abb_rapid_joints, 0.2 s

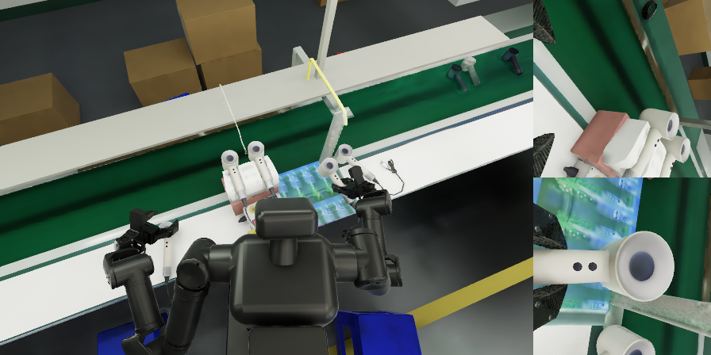R joints 2 -22 -7 -104 7 45 47, 488 -309 103, 61 37 -71, 52 -86 0, 38. L joints 46 16 60 -137 20 39 -59, 269 445 267, 75 -30 -59, -38 -93 -1, 95. Camera -155 32 1355, 48 1 -88, -1 -100 -1
T_ROB_R: MoveAbsJ [1.6,-22.4,-7.1,-104.4,7.3,45.1,47.1], vmax, fine, tool0;
T_ROB_R: g_MoveTo 38.2;
T_ROB_L: MoveAbsJ [46.4,16.3,59.5,-137.4,20.1,38.8,-58.7], vmax, fine, tool0;
T_ROB_L: g_MoveTo 94.6;

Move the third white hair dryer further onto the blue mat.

T_ROB_R: g_MoveTo 0.0;
